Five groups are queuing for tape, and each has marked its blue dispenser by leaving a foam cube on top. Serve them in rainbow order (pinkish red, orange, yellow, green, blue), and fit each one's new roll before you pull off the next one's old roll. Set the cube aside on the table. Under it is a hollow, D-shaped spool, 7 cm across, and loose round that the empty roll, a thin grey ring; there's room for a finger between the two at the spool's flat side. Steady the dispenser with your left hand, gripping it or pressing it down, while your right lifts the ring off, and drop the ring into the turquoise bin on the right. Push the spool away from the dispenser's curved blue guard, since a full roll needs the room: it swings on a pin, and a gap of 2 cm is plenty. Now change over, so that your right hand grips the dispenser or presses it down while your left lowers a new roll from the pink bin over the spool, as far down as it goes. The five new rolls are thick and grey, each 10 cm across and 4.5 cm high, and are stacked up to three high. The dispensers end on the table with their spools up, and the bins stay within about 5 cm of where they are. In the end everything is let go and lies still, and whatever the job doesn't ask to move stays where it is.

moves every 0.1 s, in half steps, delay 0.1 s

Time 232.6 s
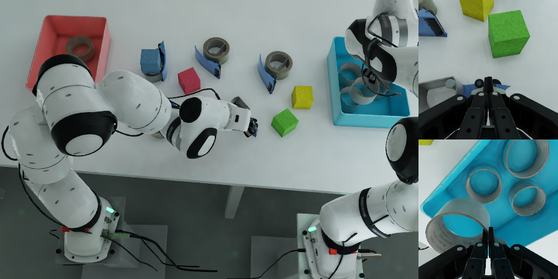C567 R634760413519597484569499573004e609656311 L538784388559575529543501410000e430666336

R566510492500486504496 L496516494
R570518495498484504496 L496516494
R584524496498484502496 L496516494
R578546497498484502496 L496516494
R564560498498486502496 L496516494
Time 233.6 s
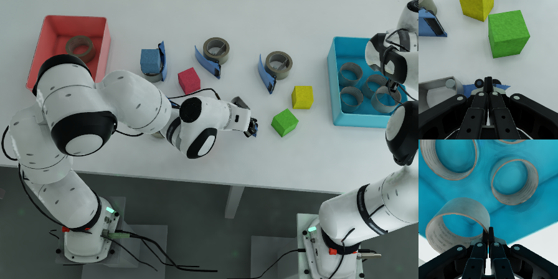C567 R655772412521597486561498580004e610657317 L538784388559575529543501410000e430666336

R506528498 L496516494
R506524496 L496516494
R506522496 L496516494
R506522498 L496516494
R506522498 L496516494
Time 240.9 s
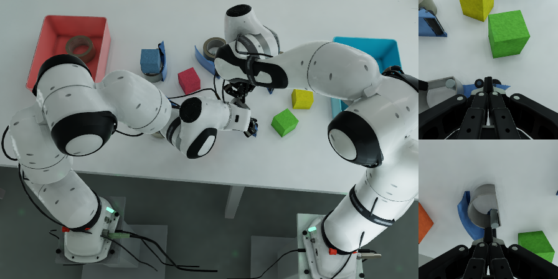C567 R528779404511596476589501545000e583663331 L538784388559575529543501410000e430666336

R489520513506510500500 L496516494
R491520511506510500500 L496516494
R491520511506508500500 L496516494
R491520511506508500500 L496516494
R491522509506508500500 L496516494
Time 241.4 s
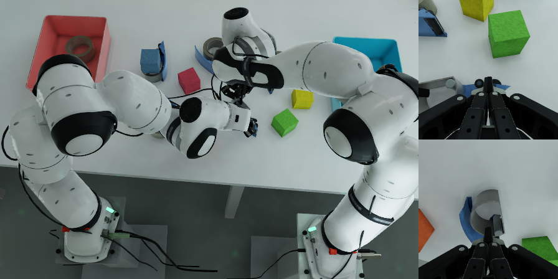C567 R526782404510597476590501544000e581665332 L538784388559575529543501410000e430666336

R491516509506508500500 L496516494
R493510509506508500500 L496516494
R495504508506508500500 L496516494
R495502508506508500500 L496516494
R495500508506508500500 L496516494
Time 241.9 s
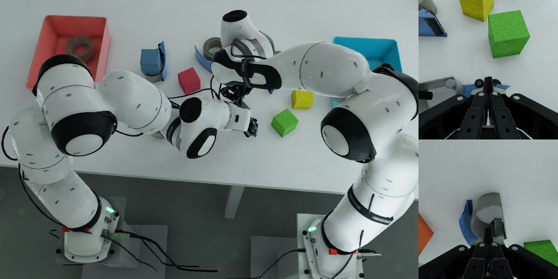C567 R526785404510597476590501543000e581665333 L538784388559575529543501410000e430666336

R496500506506506500500 L496516494
L496516494
R504500502 L496516494
R508500501 L496516494
R508502499 L496516494
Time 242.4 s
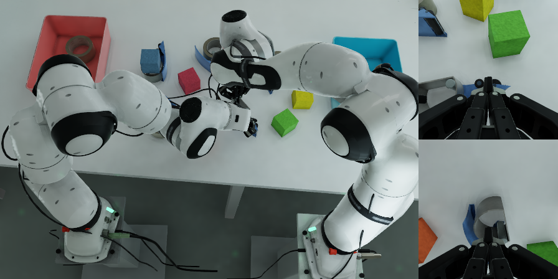C567 R524785405509597478592501540000e580665333 L538784388559575529543501410000e430666336

R510502499 L496516494
R510502499 L496516494
R508500499 L496516494
R508500499 L496516494
R506498500 L496516494
R504498500 L496516494
R504496500 L496516494
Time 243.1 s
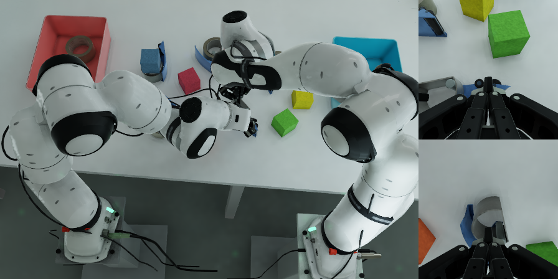C567 R525785405509597478592500540000e581665334 L538784388559575529543501410000e430666336

R502496498 L496516494
R502496498 L496516494
R502512498 L496516494
R504528498 L496516494
R506542500 L496516494
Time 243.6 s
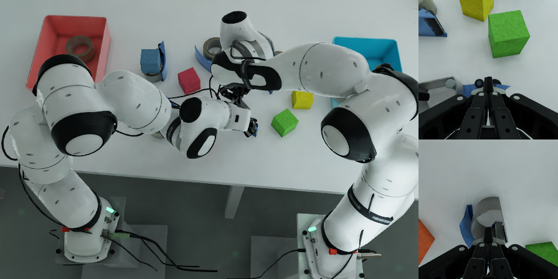C567 R525786405510597478591500541000e581665334 L538784388559575529543501410000e430666336

R508550501 L496516494
R514540507 L496516494
R519530515 L496516494
R523520520 L496516494
R528514522 L496516494
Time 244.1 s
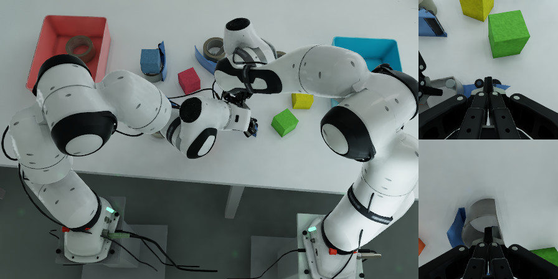C567 R528791405509597479592500540000e581666334 L538784388559575529543501410000e430666336

R530512524 L496516494
R534512524 L496516494
R536510524 L496516494
R538510524 L496516494
R529508520 L496516494
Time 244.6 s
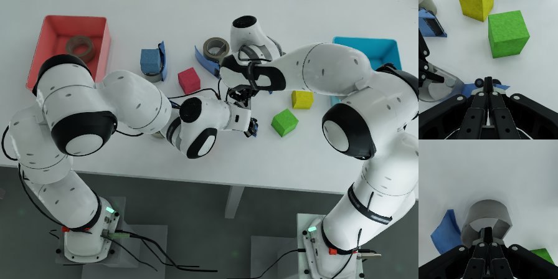C567 R533792408509597479592500539000e582666335 L538784388559575529543501410000e430666336

R519508513 L496516494
R509506509 L496516494
R504506506 L496516494
R502488506 L496516494
R500468506 L496516494
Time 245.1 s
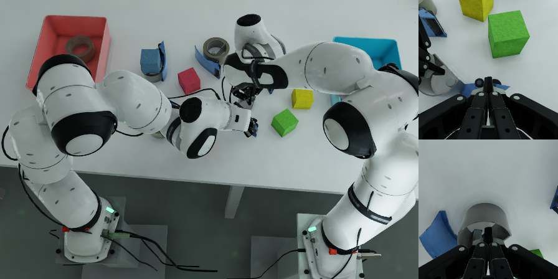C567 R535792409509597479592500539000e583666335 L538784388559575529543501410000e430666336

R500450506 L487488491
R498432506 L477462487
R498430502504502500500 L451448491494498506500
R500434498510506501500 L426434497491496511500
R499444492516508503500 L406422504493494513500
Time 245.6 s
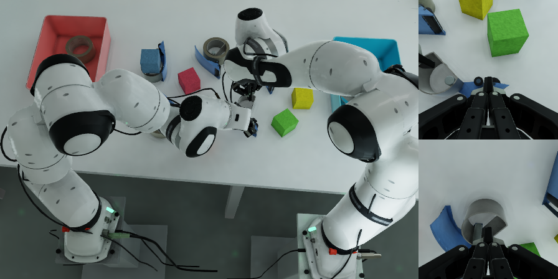C567 R535785410508598481592500539000e585664332 L537784387558577527544499410000e428665335

R503454478520514503500 L393414511495492512514
R502462468526516504500 L390412507497492508507
R503464460528518506500 L390416503495494508506
R501472462520512505500 L416428498498496504494
R503474460520514505500 L416432500498496504506
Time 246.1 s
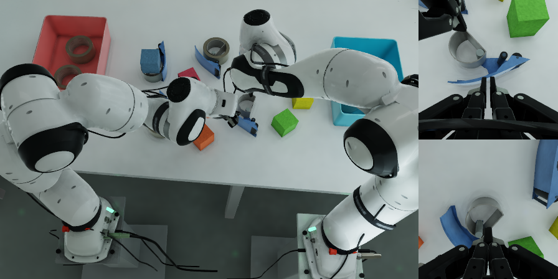C567 R535777409505600494595497532000e590659323 L520778391548584524549497413007e417660325

R503478460524516504500 L412436504496494504506
R501480460528518506500 L400436511494492506507
R501482462520514505500 L420438509498494502500
R503482458520514507500 L416436508498496504507
R503480460522514507500 L412438506498496504506
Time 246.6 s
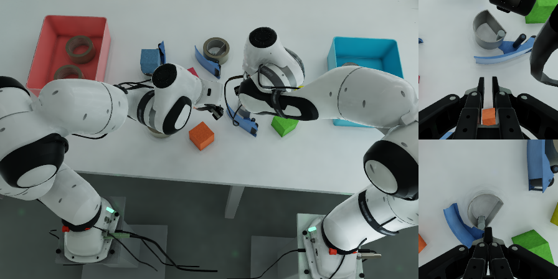C567 R536775404503600509597495524000e596656312 L507775394543588522554495416014e409658316

R503482458527516508500 L400438511496496506506
R503486462520514507500 L418442507
R505486460522514507500 L416442506500498506507
R507488461524516506500 L414442504500498506507
R507490459529518508500 L402442507499496508507
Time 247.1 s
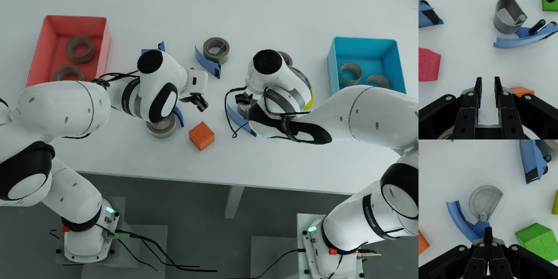C567 R536774398501597523598495517000e601655302 L493772398537591518558493419023e403658310

R508490467520516507500 L422444503
R512494471522516507500 L420444503498496504507
R512498475525518508500 L418446501498496504507
R512504475529520508500 L406446506496494506506
R511502479522516507500 L426448503
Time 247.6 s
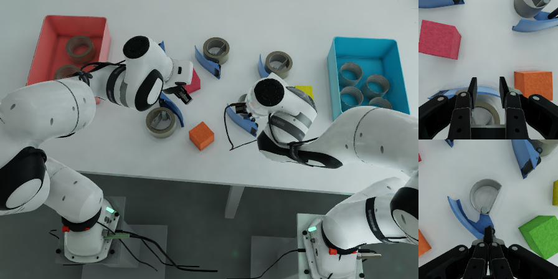C567 R536775392500593537600497508000e603656293 L478769402530594515562493422034e399658305

R511508485518514507500 L426446503500496502506
R508512495518512507500 L424446503498498504506
R506518502518512507500 L410446506496498506506
R504514504514512505500 L432446505
R502504506508510503500 L432446507500498502500
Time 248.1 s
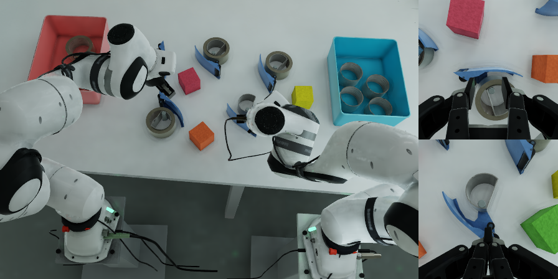C567 R537780388500588547600499502000e600656288 L463768405523597511567493426040e398659301

R499492510504506504500 L428446507498498504500
R495486510504504504500 L416446510496498504500
R495486510504504504500 L436446506
R495486510504504504500 L434446506500500502500
R497486510 L430448507498500504500
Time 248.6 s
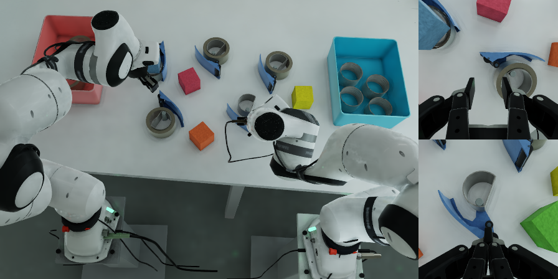C567 R537781388501587549600499501000e598657287 L449766409517598507571493430040e398659300

R497488510 L418448509496498506500
R497490508 L438450506
R496492506 L438452508498500502500
R498496502 L435456510498500504500
L421458515496500506500
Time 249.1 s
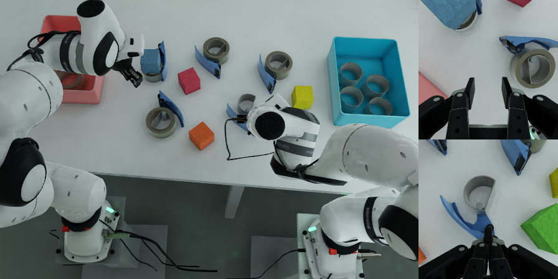C567 R537780389500586550600500499000e598657287 L435764412512599503574494433040e398659301

Re507498510 L441460512
Re509498509 L441464516496500502500
L437468518494500504500
L423470523492498507500
R498504496 L443472522494500504500
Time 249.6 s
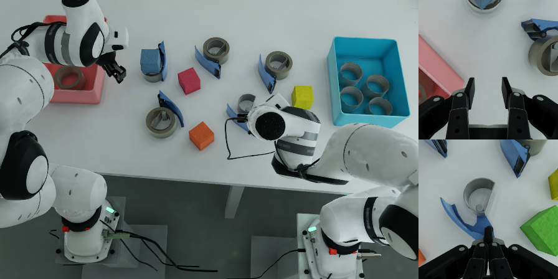C567 R537779389500586551600500499000e598657287 L420762414506600500578495437040e398658302

R498504496 L441474524494500502500
R498504498 L437476524492500505500
R498504500 L423474525492500507500
R498504500 L443472522494502502500
R498504500 L441476522494500502500
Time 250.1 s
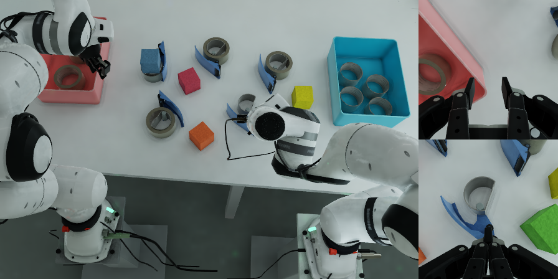C567 R537779389500586551600500499000e599657287 L406763418500600494581497441040e399658309

R498504500 L435480522494500504500
R498504500 L423482525492498507500
R498504500 L443480522494500504500
R498504500 L443488524494500504500
R498504500 L439496524492500505500
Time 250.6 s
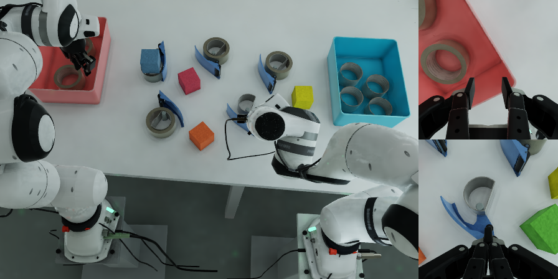C567 R537779389500586551600500499000e599657287 L393765422495599489583498445040e399657316

R498504500 L429502525492498507500
L447496522494500504500
L465510518494500504500
L483520513494500504500
Re509498507 L491526513496498504500
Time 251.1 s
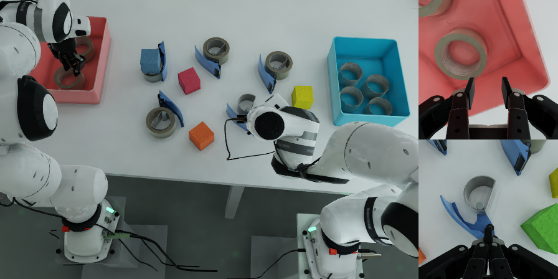C567 R537780389500587550600500499000e599656288 L382771424491598483585499448040e398658326

Re509498507 L493524514498498504500
L495512518
L499504518504498502500
L501498518506498502500
L501494516506498502500
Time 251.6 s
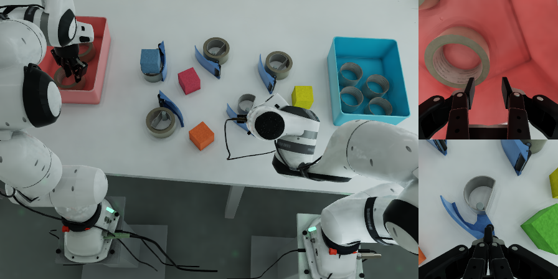C567 R537780389500587550600500499000e600656289 L380780424488597478586499448040e398659333

L503492514506498500500
L503492514506500500500
L503492514508500499500
L505492514508500499500
L505488512508500499500
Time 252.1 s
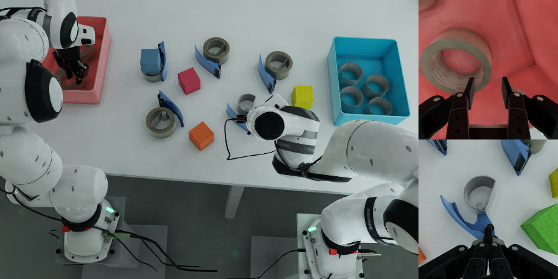C567 R537780389500587550600500499000e600656289 L380784425488597477586499449040e398660336

L505484510508498499500
L505478510508498499500
L505476510508500499500
L505474510508500499500
L505474510508500499500
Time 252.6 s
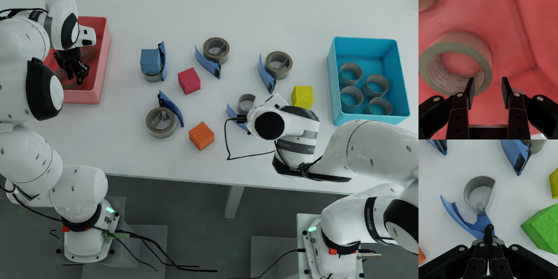C567 R537780389500587550600500499000e600656289 L380785425488597477586499449040e398660337

L504474506506500500500
L504474502
L504478500
L504484496
L504492494
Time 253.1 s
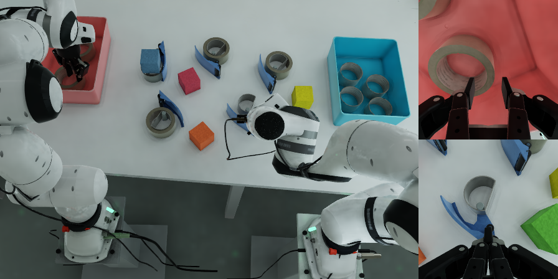C567 R537780389500587550600500499000e600656289 L380782427488597481586501449040e398660335

L503500490
L503504488
L503506490
L504504494
hold
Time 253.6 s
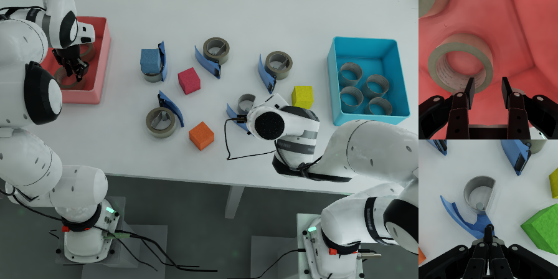C567 R537780389500587550600500499000e600656289 L380782426488597480586500449040e398660334

hold
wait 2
R500514500 L500512502
R500528500 L500526502
R500534500 L500540502
R500536502 L498550506
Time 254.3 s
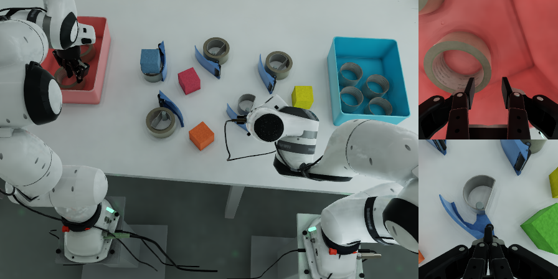C567 R537781388501586551600499499000e599656290 L380783425488597480586500449040e398660334

R496532504 L497558512
R496528506 L497564516
R494520504 L497554518
R494514504 L497542520
R496514500 L495528520502500500460
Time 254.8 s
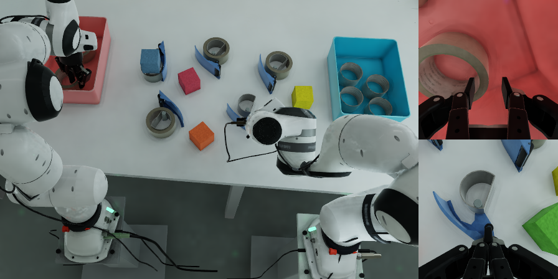C567 R537785389501586551600499499000e596656293 L381789424488597479586499449040e398660336

R498514498 L495522520502500500460
R498514498 L495518520504500500461
R498514498 L497518520502500500478
R500514496 L497518516502500500486
R500514496 L497518516502500500486
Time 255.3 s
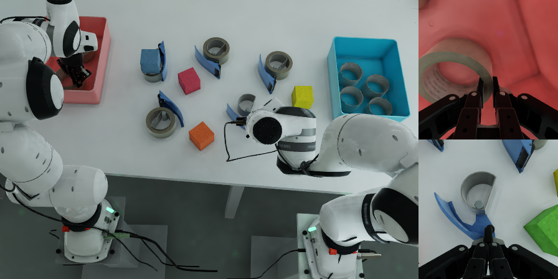C567 R537785389501586552600500499000e596656293 L380790424489597480586500449014e398661338

R502514494 L497516514500500500486
R502514494 L499516510
R502514494 L499516508
R502514494 L498516504
R502514494 L500516502
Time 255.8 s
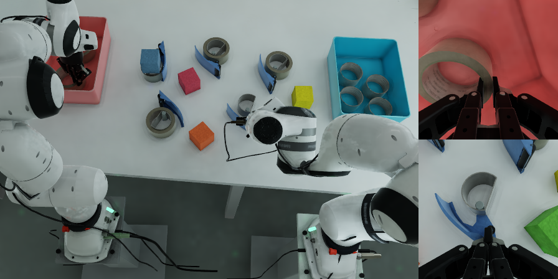C567 R537785390500586552600500499000e595656293 L380790426488598481586500449014e398661338

R502514494 L500492502
R502514494 L500468502
R502514494 L500440500
R502514494 L500410498
R502514494 L501400492
R502514494 L505382488498498496490
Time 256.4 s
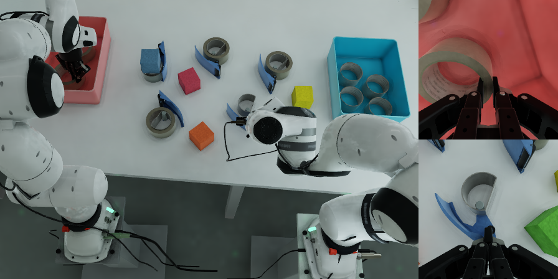C567 R537785390500586552600500499000e595656293 L379787428488597481586501450014e398661338

R501514492 L509372479
R502514494 L512364475498498494490
R502514494 L514388473497500492490
R502514494 L536396472497500492490
R501514492 L556402468497500490490
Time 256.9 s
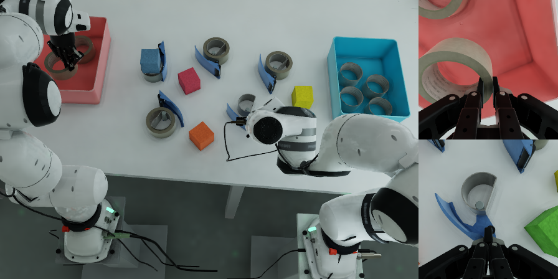C567 R537785390500586552600500499000e595656293 L378771429488597480588501452014e398659333

R502514494 L570398467497500490490
R502514494e505498518 L586404466497498490490
R502514494e507498518 L596412464497496492490
R501514492 L604422459497496492490
R501514492494502500500 L580438461497498492490
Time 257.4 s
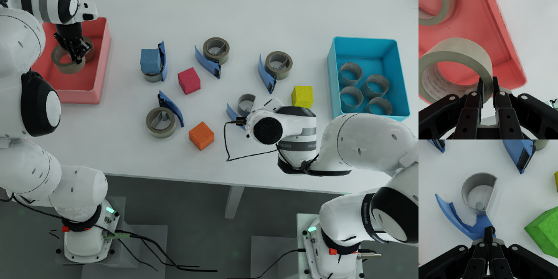C567 R537785390500585552600500499000e595656294 L390760428491597479588498452014e399658328

R501514490494502500500 L580444461497498492490
R501514490 L583448458497496492490
R501514490 L595448458497496492490
R501514490 L577450459498496494490
R501514490 L581450459498496494490
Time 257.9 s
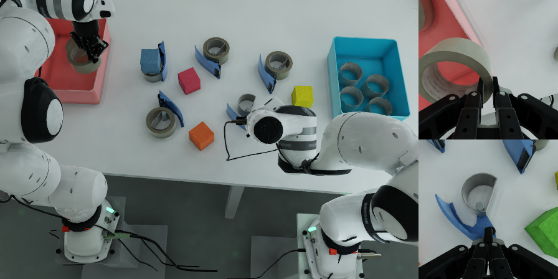C567 R537785390500586552600501499000e596656294 L405757427493597478588496453014e401658327

R503514490 L585452456498496494490
R501514490 L595452456497496492490
R501514490 L575456457498498494490
R501514490 L577456457498498494490
R503514490 L581458457498496494490
